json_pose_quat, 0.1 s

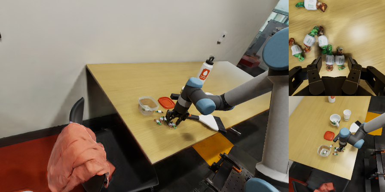R 514 -141 26, 0 0 -100, -55 -84 0, 55. Camera 296 644 661, 42 -71 -56, -71 -64 29
{"arm": {"position": [0.514, -0.141, 0.026], "rotation": [0.001, -0.958, 0.286, -0.002], "gripper": 0.055}}

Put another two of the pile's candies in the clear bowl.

{"arm": {"position": [0.516, -0.141, 0.024], "rotation": [0.003, -0.959, 0.283, 0.000], "gripper": 0.015}}
